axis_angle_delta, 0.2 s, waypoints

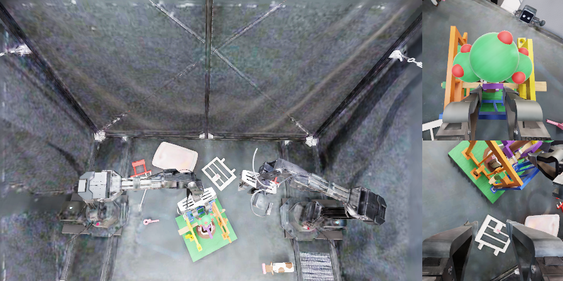R 62 -157 274, -16 42 -89, 24 89 38, 34. L -27 9 198, -40 -18 -90, -47 88 3, 28. Camera -197 -1 1249, 44 -2 -90, 2 -100 3

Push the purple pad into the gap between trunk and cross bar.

right position: 0.0 0.0 0.0; rotation: 0.15 0.15 -0.98 0.1; gripper: 3.5
left position: -1.1 -0.8 1.1; rotation: -0.87 -0.18 -0.46 2.5; gripper: 0.0
